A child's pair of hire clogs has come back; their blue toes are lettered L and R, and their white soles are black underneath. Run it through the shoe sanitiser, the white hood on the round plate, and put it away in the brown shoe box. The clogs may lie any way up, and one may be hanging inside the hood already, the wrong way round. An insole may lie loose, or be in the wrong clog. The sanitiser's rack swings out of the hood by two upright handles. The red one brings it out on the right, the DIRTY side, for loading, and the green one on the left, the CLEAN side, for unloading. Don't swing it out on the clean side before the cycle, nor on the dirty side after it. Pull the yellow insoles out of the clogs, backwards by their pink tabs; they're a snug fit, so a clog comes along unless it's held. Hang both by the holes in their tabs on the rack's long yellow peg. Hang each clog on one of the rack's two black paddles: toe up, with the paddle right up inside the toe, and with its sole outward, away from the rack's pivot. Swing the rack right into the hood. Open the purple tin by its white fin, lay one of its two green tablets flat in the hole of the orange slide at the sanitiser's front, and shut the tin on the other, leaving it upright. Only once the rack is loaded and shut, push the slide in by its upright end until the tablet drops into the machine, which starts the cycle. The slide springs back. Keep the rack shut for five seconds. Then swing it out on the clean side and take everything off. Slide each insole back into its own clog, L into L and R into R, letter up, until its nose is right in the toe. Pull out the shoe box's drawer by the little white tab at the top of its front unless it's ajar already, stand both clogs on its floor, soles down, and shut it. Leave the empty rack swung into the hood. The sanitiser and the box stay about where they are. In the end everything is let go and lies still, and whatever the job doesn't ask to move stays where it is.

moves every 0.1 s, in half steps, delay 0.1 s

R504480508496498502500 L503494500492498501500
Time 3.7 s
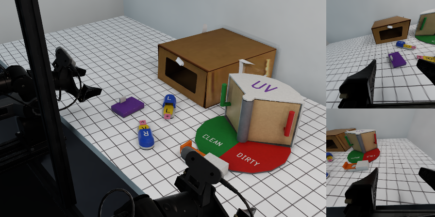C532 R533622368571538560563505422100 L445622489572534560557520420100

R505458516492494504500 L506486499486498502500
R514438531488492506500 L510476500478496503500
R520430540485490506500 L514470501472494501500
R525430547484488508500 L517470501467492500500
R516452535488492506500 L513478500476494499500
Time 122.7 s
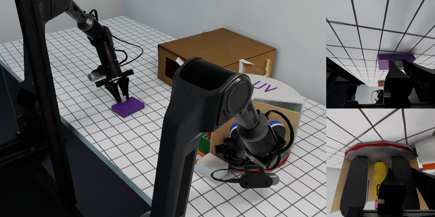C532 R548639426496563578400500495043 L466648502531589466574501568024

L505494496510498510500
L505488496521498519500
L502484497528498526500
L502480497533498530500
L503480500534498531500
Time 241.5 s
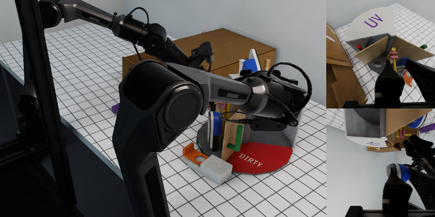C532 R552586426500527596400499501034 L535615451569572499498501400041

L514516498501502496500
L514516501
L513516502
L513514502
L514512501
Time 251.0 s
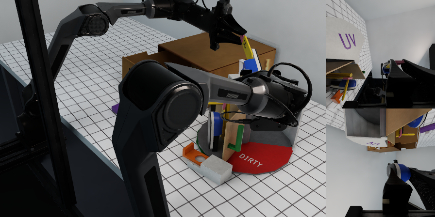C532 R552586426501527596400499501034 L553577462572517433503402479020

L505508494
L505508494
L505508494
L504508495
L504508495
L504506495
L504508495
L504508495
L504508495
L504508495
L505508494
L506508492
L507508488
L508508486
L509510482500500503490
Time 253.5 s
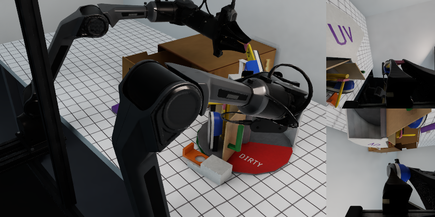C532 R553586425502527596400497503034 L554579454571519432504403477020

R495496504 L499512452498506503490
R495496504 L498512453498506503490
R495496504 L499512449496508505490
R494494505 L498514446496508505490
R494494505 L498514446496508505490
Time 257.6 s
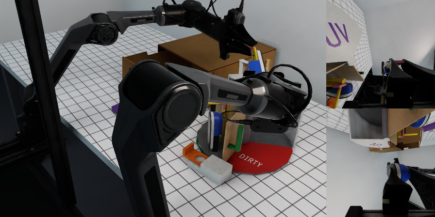C532 R554586426504527596400496506034 L558580452566519427504402479020

R486496502499492494490 L499504512498498506490
R486496502499492494490 L499506512498498506490
R489496502499492494490 L499506512
R489496502500492493490 L499504512
R489496502500492493490 L499504512
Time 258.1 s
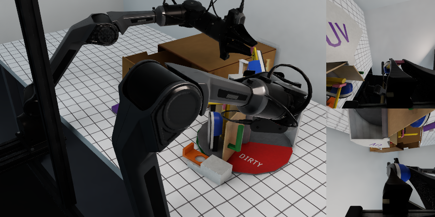C532 R554586426504527596400496506034 L558580452566519427505402479020

R487496500500492493490 L499504512
R486496502500492493490 L499504512
R488496503500492493490 L499504512
R489496502500492493490 L499504512
R487496500500492493490 L500504507
R487496500500492493490 L499504504
R489496502500492493490 L499504504
R489496502500492493490 L499504504
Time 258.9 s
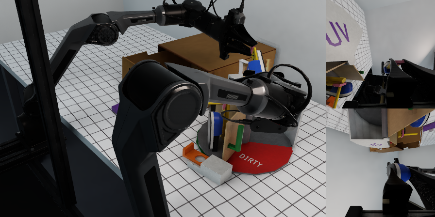C532 R554586426504527596400495506034 L558580452566519427505402479020

R489496502500492493490 L499504504
R489496502500492493490 L499504504
R489496502500492493490 L499502504
R489496502500492493490 L499504504
R489496502500492493490 L499502504
R489496502500494493490 L499504504
R489496502500494493490 L499504504
R490498500499494494490 L500504503
R490498500501494496490 L502506504
R490498500501494496490 L502504504
R490498500501494496490 L502504504
R490498500501494496490 L502506504
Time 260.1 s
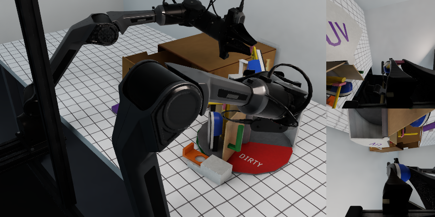C532 R554586426504527596400496505034 L557580452565519427505402479020

R492500501500494497490 L502506504
R492500501500494497490 L502506504
R490500500500496497490 L502508501
R490500500 L501508498
R490500500 L502510494
R490500500 L503512490
R492500501 L502512487
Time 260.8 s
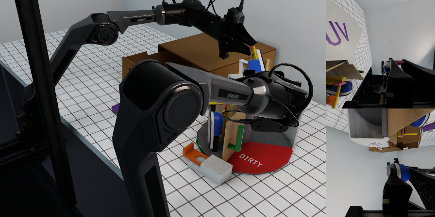C532 R554586426503527596400497504034 L557580452565519427505402479020

R492498501 L503512482
R492498501 L503512477
R492498501 L503514472
R492498501 L503514470
R492498501 L503512467
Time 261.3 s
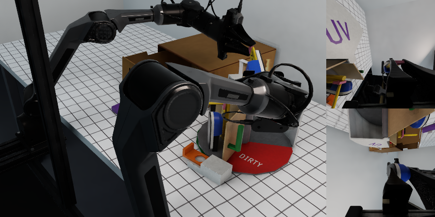C532 R554586426503527596400498504034 L557581452567519428506402480020

R492496501 L503512467
R493494502 L504510468
R493494502 L504510468
R493494502 L504510468
R493494502 L504510468
R493494502 L504510468
R493494502 L504510468
R492494504 L503508470
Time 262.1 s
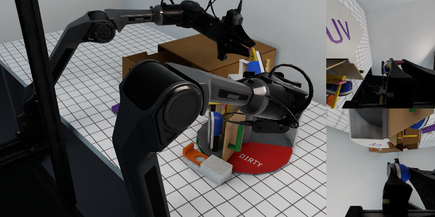C532 R554587425503528596400498504034 L557581452567519428507402480020

R492494504 L503508470
R492494504 L502508471
R492494504 L502508471
R492494504 L503508470
R492494504 L503508470
R492494504 L502508471
R492494504 L503508472
R492494504 L502508471
R492494504 L502508471
R492494504 L502508471
R492494504 L500506470501504498490
R492494504 L500506470502504497490
R492494504 L499506469502502494490
R492494504 L497506470502502494490
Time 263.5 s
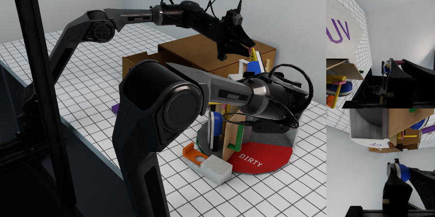C532 R554587425503528596400499504034 L556581452567519429506402480020

R494494505 L497506470
R495496504 L499504474
R495496504 L500502480
R495496504 L502502484
R495496504 L502502484
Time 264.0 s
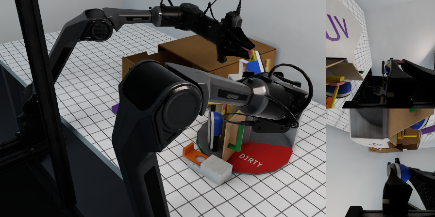C532 R553586425503528596400500503034 L556582450568518429505402480020

R495496504 L502502484
R495496504 L502500484
R495496504 L501500486
R495496504 L500502487
R496498502 L502500491
L502500494
L502500494
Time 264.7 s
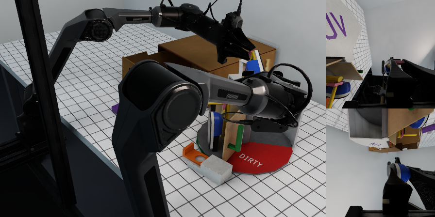C532 R553586426503527596400498504034 L556582448567518428505402479020

L502500494
L501500496
L501500496
L501500496
L502502497
L502502497
L502500497
L502502497
L504502495
L502502494
L502502491
L503502490
L502504487
L504504485
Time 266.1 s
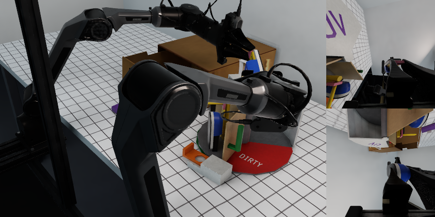C532 R553586426503527596400498503034 L555582447567518428505402480020

L504504485
L502502487
L502502487
L502502487
L502502487
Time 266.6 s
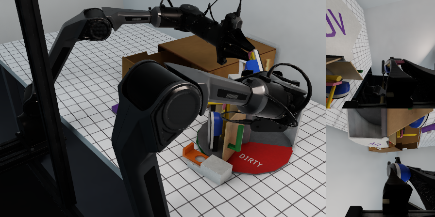C532 R553586426503527596400498503034 L555582447567518428505402480020

L502504487
L502502487
L504502488
L504502488
L504502485
L504502488
L504502488
L504502488
L504502488
L504502488
L504502488504500498516
L504502488502500497516
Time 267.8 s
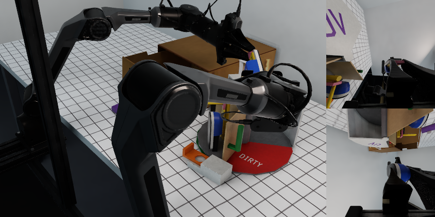C532 R553586426503527596400498503034 L555582447567518428505402480021

L502502487502500497512
R500506500 L502500487
R500506500 L502500487
R500506500 L502498487
R501506498 L502498487
R501506498 L496498492
R500506500 L491496498
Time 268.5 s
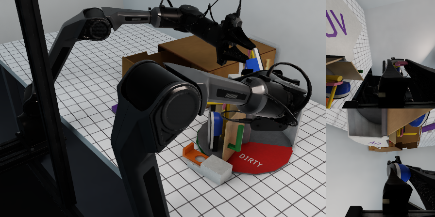C532 R553585426503526596400499503034 L555582447567519428505402479034

R500506500 L484494505
R503506500 L480492513
R504506498 L478484499504490501500
R510506497 L481476483508480503500
R515508497 L474472468510468507506
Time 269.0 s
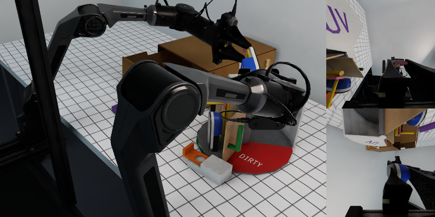C532 R550585426500526597400499500034 L552581448569520431507402479034

R521510496497508500490 L466472452511462508506
R522512494496508502490 L456478449512460507508
R530514493496512502490 L452486458512458504506
R539518492495516504490 L450488467510458500508
R552522487494522505490 L456488494512450494506
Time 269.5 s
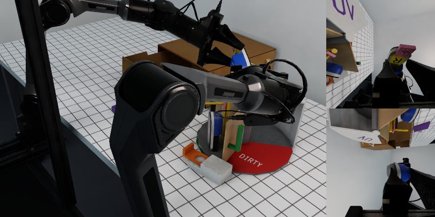C532 R545583428492524597400501491034 L545579437583530453521405476046

R562522487492526507490 L464490508510448490509
R564524486492528507490 L468492509510450487506
R564524486492528507490 L485490519510450480508
R564524486492528507490 L497486528509448474506
R565524487492528507490 L515482524505452466505
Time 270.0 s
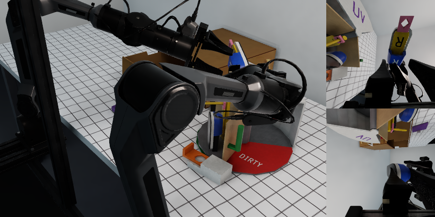C532 R544583428490523597401502490034 L538581432594529483525406477059

R565524487492528507490 L526482515506456462500
R560524488492526507490 L537492511505464464500
R557524488492524507490 L538502513506470469500
R557524488492524507490 L535498514505476474500
R558524489492524507490 L532488514504480475500
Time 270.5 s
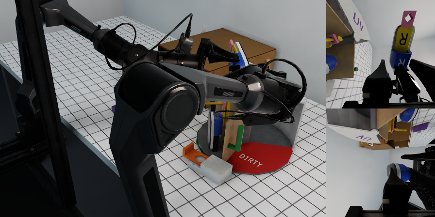C532 R544583428491524597400502491034 L542584429599511506512403479062

R556522490494524505490 L524484518505486481500
R554522488494524505490 L519488517504488485500
R553522490494522505490 L518492516504490488500
R551522489492522507490 L519494517504490488500
R551520489492522507490 L519498517504492488500
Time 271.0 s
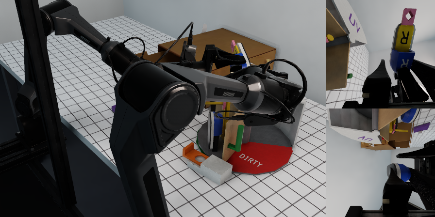C532 R545583428492524597400502492034 L546585428599501513504402480062

R551520489495522506490 L518502516506492489500
R548520489495522506490 L515500517506492492500
R547518491494520505490 L512500517504494495500
R547518491494520505490 L511498518504496498500
R547518491495520506490 L509498517
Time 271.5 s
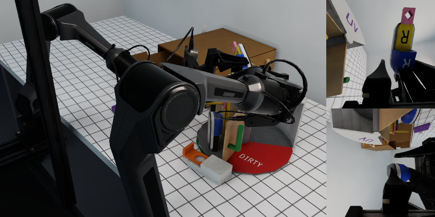C532 R546584427493525597400501493034 L548585428599496516499402479062

R547516491496520505490 L508498519
R546516490496520505490 L508498519
R546516490496520505490 L508498519
R546516490496520505490 L508498519
R547518491495520506490 L508498519
R547516491496520505490 L508498513
R546516490496520505490 L506498512
R546516490496520505490 L503498512
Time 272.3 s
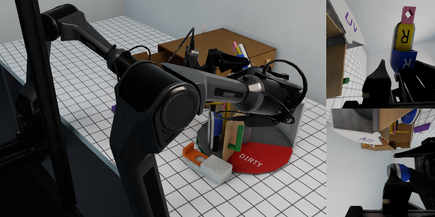C532 R546584427493525597400501493034 L548585428599496515499402478062

R546516490495518504490 L503498512
R546518490495518504490 L503498512
R546516490495520506490 L503498512
R544516491495520506490 L503498512
R544516491496518505490 L503498512
R546516490495518504490 L502498511
R546516490495520504490 L501500508
R546516490496520505490 L500500507
R546516490496518505490 L500500507
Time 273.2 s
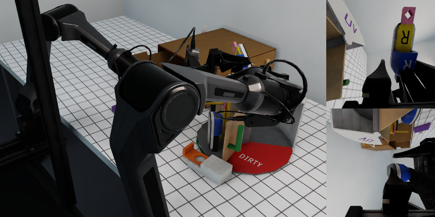C532 R546584427493525597400501493034 L549585429599496515499403477062

R546518490495520504490 L500500507
R544516491495520504490 L500500507
R546516490496518505490 L500500507
R546516490495520506490 L501500506
R544516491495520504490 L501500506
R546516490495520504490 L501498506
R546516490496520505490 L501500506
R546516490495520506490 L501500506
R546516490495518504490 L501500506
R546516490496520505490 L501500506
R546516490496520505490 L501500506
R546516490495518504490 L499500504
R546516490495520504490
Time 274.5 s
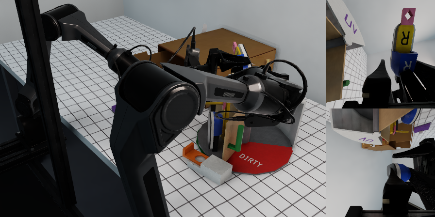C532 R546584427493525597400501493034 L549585429599496516499403477062

R546516490496520505490
R546516490496520505490
R546516490495520504490
R546516490495520504490
R546516490496520505490
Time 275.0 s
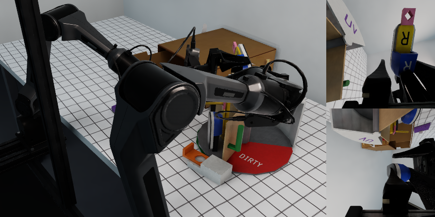C532 R546584427493525597400501493034 L549585429599496516499403477062

R546516490496520505490
R546516490494520505490
R546516490495520504490
R546516490496520505490
R546516490496520505490
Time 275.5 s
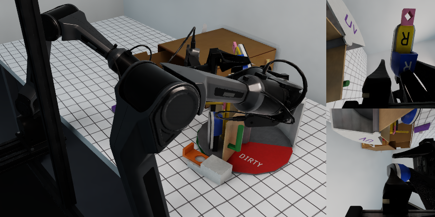C532 R546584427493525597400501493034 L549585429599496516499403477062

R546516490495520504490
R546516490494520505490
R546516490495520506490
R546516490496520505490
R546516490495520504490
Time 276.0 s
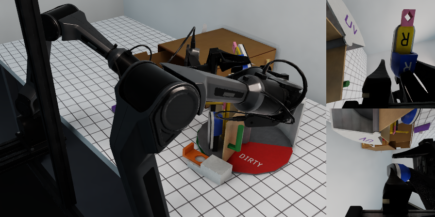C532 R546584427493525597400501493034 L549585429599495516499403477062

R546516490495520506490
R546516490495520506490
R546516490495520506490
R546516490496520505490
R546516490496520505490
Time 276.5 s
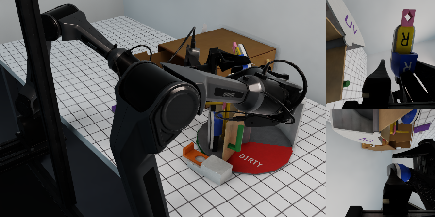C532 R546584427493525597400501493034 L549585429599495516499403477062

R546516490495520506490
R546516490495520506490
R546516490495520506490
R546516490496520505490
R546516490496520505490
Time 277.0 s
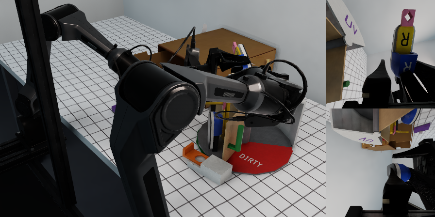C532 R546584427493525597400501493034 L549585429599495516499403477062

R544516491495518504490
R544516491496518505490
R544514491496518505490
R544516491495518504490
R544514491496518505490
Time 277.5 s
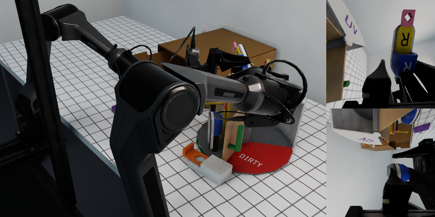C532 R546584427493525597400501493034 L549585429599496516499403477062

R544514491496518505490
R544514491495518504490
R544514491495518504490
R544514491495518504490
R544514491495518504490
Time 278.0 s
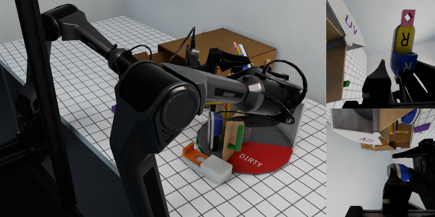C532 R546584427493525597400501493034 L549585429599496516499403477062

R544514491495518504490
R544514491495518504490
R544514491495518504490
R539512492496516502490
R532512494498514503490
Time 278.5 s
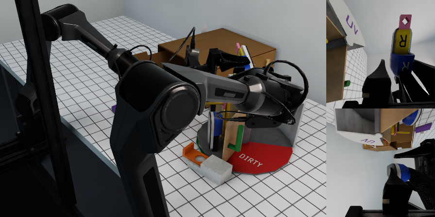C532 R547584427495525597400500495034 L549586430599496516500403478062

R531512496498512503490
R529510495498512503490
R529510495498512503490
R528510496498512503490
R528510496496512502490
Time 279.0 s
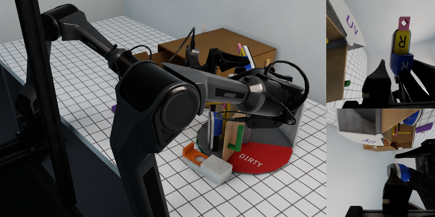C532 R548584427496525597400500496034 L549586430599496516500403478062

R528510496496512502490
R528510496498512503490
R525512497498510503490
R525512497496510502490
R525512497496510502490
R525510497498510503490
R525512497498510503490
R525512497498510503490
R525512497496510502490
R525512497498510503490
R525510497498510503490
R525512497496510502490
R525512497498510503490
R525512497498510503490
R525512497496510502490
R525512497498510503490
R525512497498510503490
R525510497497510500490
R525512497498510503490
R525512497498510503490
R525512497498510503490
R525512497498510503490
R525512497498510503490
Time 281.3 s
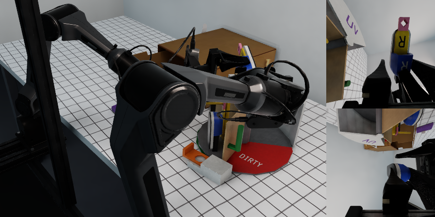C532 R549584427497525597400500497034 L549586430599496516500403477062

R521510496496510502490
R514508498497506500490
R507504498
R503504500
hold
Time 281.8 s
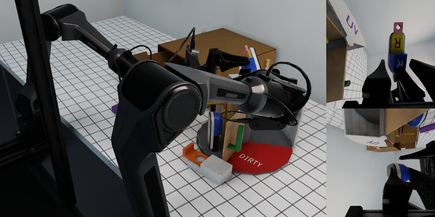C532 R551585426500526596400499501034 L549586430599496516500403477062

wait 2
L502498504
L504494508
L506492515504500501500
L507488520
L507486523506498502500
L507482523
L509482517
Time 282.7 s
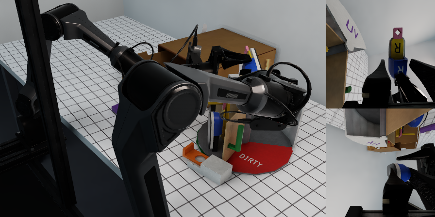C532 R552585426501527596400499501034 L550585433598497517501403475062

L513486512
L510490507500500500500
L512496504
L515502504
L515506504
